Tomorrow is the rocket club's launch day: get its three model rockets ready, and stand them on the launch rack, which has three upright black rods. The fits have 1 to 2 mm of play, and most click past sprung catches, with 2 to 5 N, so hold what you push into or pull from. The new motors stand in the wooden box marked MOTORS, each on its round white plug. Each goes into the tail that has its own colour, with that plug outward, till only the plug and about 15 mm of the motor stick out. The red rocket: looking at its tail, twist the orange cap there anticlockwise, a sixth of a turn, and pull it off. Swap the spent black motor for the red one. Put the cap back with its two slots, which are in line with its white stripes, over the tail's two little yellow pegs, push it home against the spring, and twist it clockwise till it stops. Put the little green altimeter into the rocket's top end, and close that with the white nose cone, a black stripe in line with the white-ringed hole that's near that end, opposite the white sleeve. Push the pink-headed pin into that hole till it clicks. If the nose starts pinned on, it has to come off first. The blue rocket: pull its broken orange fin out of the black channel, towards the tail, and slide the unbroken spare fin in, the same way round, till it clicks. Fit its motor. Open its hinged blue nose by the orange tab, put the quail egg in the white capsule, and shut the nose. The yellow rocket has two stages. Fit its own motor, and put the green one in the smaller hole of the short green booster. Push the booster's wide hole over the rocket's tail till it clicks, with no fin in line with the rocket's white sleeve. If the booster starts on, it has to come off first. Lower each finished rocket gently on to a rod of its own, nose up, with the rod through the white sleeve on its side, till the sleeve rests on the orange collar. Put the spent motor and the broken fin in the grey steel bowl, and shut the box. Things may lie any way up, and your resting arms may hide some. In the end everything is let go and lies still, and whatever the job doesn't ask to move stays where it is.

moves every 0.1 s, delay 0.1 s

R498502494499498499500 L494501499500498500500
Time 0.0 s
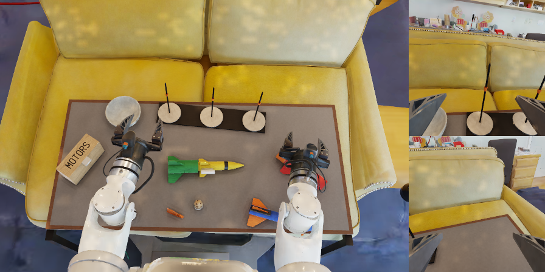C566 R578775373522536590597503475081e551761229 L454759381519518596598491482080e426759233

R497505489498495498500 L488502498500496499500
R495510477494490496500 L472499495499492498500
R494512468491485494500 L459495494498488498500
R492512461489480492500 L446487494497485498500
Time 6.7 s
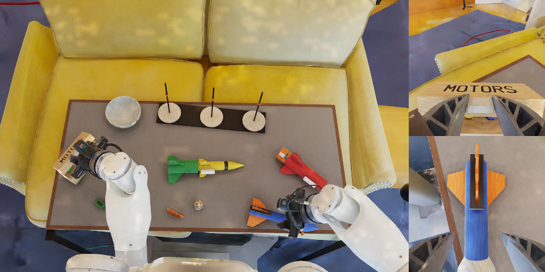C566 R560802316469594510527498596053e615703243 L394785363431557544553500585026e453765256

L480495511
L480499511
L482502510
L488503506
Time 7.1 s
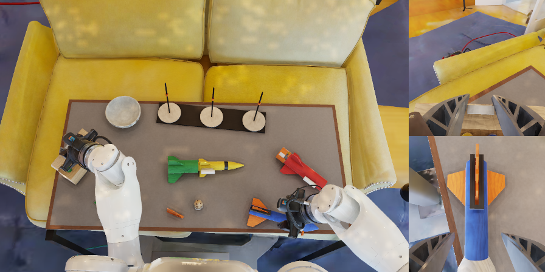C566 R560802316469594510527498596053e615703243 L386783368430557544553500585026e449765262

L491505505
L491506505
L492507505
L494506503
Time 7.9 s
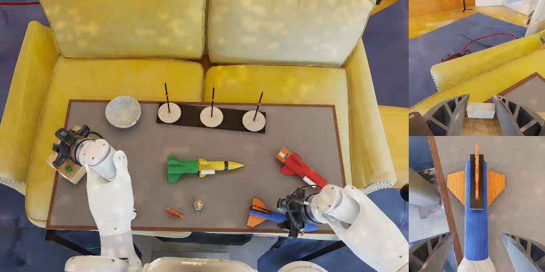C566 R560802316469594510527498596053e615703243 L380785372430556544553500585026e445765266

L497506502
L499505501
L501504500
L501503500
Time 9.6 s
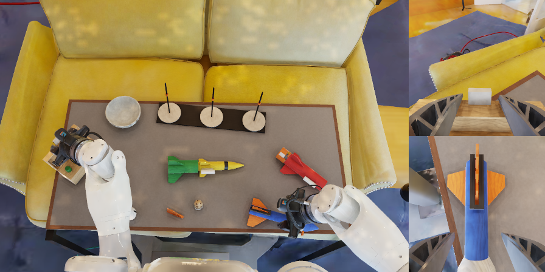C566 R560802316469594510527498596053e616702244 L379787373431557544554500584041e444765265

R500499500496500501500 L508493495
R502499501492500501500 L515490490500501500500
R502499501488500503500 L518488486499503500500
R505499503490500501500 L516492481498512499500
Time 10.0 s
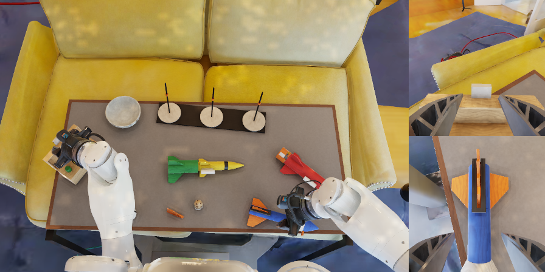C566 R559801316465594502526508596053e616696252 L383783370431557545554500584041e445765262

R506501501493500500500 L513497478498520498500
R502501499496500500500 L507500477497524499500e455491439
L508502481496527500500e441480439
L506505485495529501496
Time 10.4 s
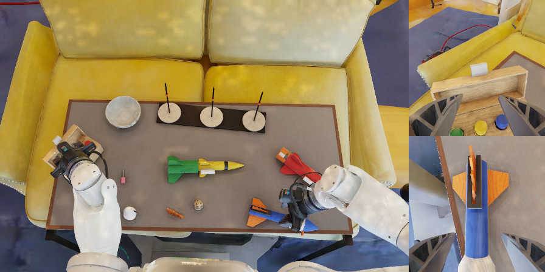C566 R561801316465593494526516595053e616687263 L389783362449560561577501564041e434762244

L506509488495529500500
L503510491495528500494
L504511494495529499500e434441475
L502513497495528499500e438440489
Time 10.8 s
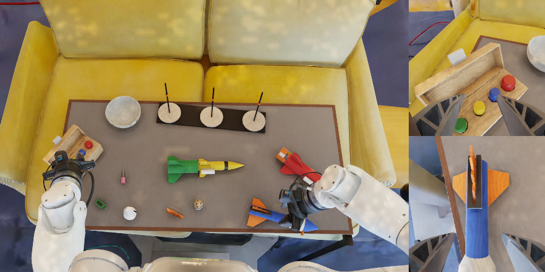C566 R561801316465593494526516595053e616687264 L393786359480565574597502524036e409747228

L502515500495528500500
L501515503496523500500
L500513505496519500500
L501510506497513500500
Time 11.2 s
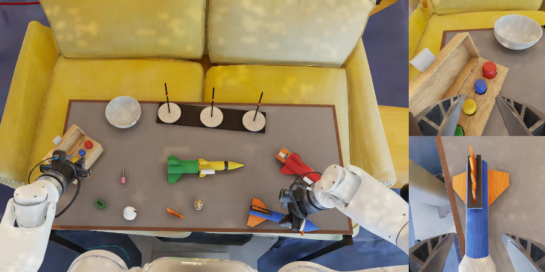C566 R561801316465593494526516595053e616687264 L396790360507568573599501490035e390729228

L499507505498508501500
L501504502499504500500
hold
hold
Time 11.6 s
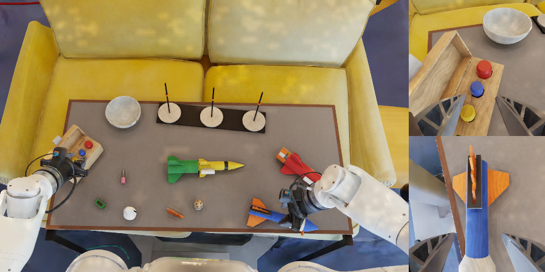C566 R561801316465593494526516595053e615687264 L397793362517570569597501476035e385724235

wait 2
R498505499 L499503504
R497510499 L498506507
R496513498 L498508508
R496512498 L499508507499499499500
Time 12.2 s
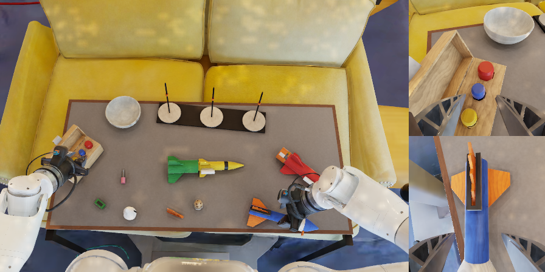C566 R560804316465593494526516595053e615686266 L396795364517570569597501475035e384724236

R496510498 L500506506
R496508499 L500505505
R498506499 L500504503
R498505499 L500504503
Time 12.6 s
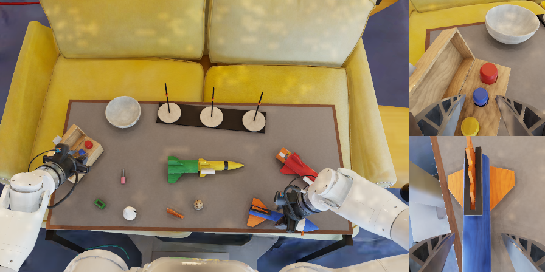C566 R558808316465593494526516595053e614686271 L396797367517570569597500476035e384725239

R497506499 L500504504
R497507499 L500504504
R498506499 L500503503
R499502500500500501460 L500502501500500500465
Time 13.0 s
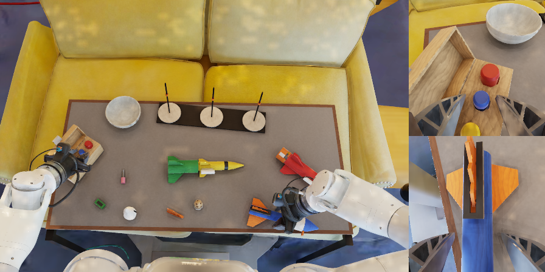C566 R558810315465593494526516595053e613686273 L396798368517571569597500476035e384725241

R499500500500500501460 L500500501500500500465
R500500500500500500462 L500500500500500500480
R500500500500500500471 L500500500500500500483
R500500500500500500471 L500500500500500500483
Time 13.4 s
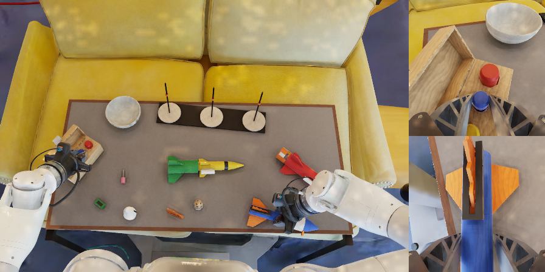C566 R557811315464593494526516595030e613686273 L397799368517570569597500476017e384725241

R500500500500500500471 L500500500500500500483
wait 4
R500495500 L500495500
R500489500 L500491500
R499479500 L500484500
R499473500 L500481500
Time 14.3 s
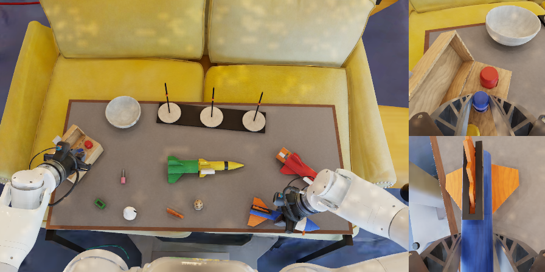C566 R558808315465593494526516595030e614686270 L396796368517571569597500476017e383724241

R499467502 L500477501
R500464502 L500477500
R499473503 L501476500
R498482503 L501477500
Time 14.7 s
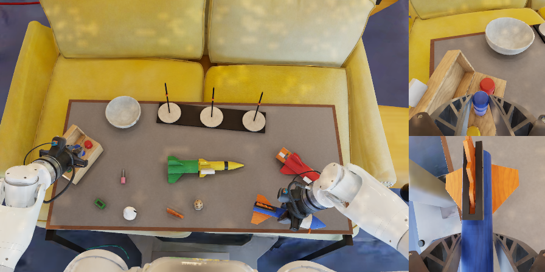C566 R558795315465593494526517595030e616688260 L396788368517571569597500476017e383723240

R499492501 L508478500497502501490
R499497501 L514480499495504502490
L526488501494506503490
L533500500493506503490e488482519
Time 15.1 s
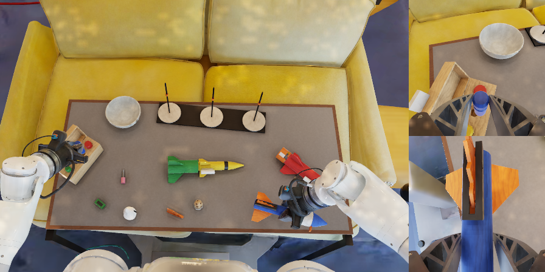C566 R558792316464593494526516595030e617690257 L400780368517574564596501473017e381720242

L539506498493507503490e487477523
L523505497495504502490
L522508498495504501490
L528512500494504502490
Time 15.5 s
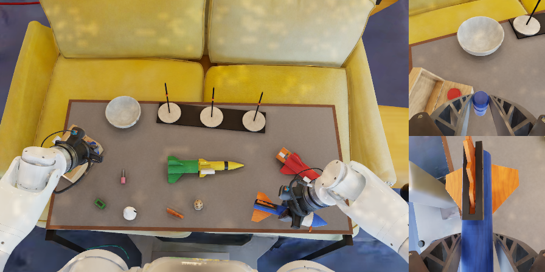C566 R558792316464593494526516595030e617690257 L412781367519580557594502466017e378711251

L533513499494505503490e489456537
L532514498494506502507e494412557
L517512497496504502500
L514516496494504504500
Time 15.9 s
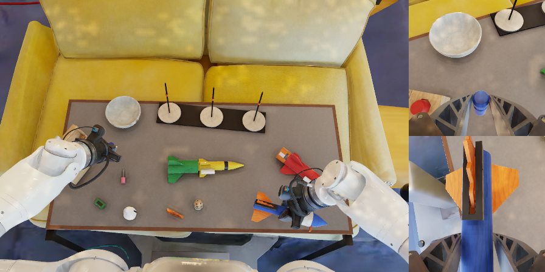C566 R558792316464593494526516595030e617690257 L424785368521584551592501460017e376692267

L519516497494503502500
L525514503495505503500
L526520503494504503500
L521514504496504502500
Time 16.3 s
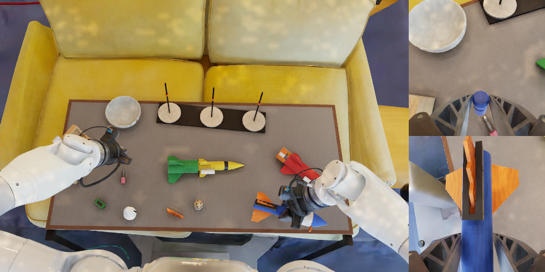C566 R558792316464593494526516595030e617690257 L431790367520588544590501457017e381679282

L517515506497504501500
L517520509496503501500
L514519512497502501500
L509515514
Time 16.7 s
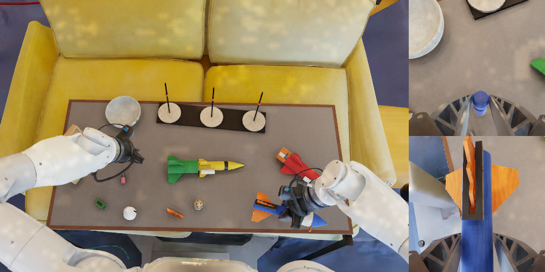C566 R558792316464593494526516595030e617690257 L440798370519591537588501452017e390677297

L507512515503500499500
L509509516505501498500
L508511515504501498500
L507512514504500497500
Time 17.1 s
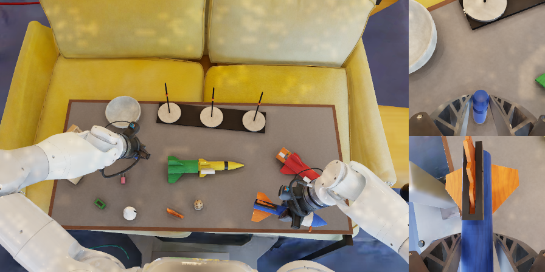C566 R558792316464593494526516595030e617690257 L444803376521589541587502451018e394680304

L504509508503500498500
L503509504502500499500
L503510505502500499500e508502510
L503510504502501499500e509501510
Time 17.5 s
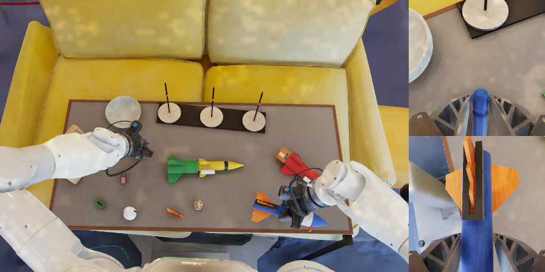C566 R558792316464593494526516595030e617690257 L446806381524586545588501452018e396683306

L502509502502501499500
L500506500
L500507499
L500508499501500500500e508500508
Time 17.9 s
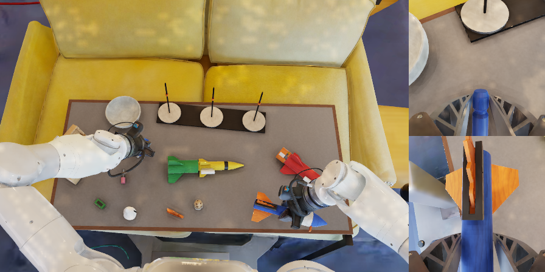C566 R558792316464593494526516595030e617690257 L447808382525584548587501451018e398684309

L500509499501500499500e509500508
L500509498501500499500
L499506499
L499504497
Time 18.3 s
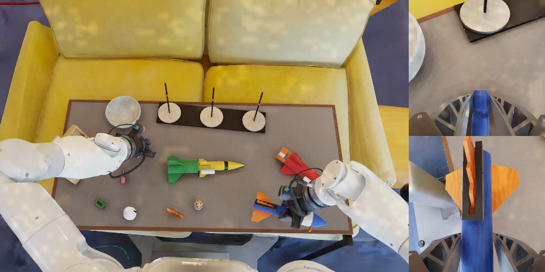C566 R558792316464593494526516595030e617690257 L448810383527583550588501452018e400684311

L499502498
L499502498
L499502498
L499502498
L499502498
L499501498
L500501498
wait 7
L500500500500500500518
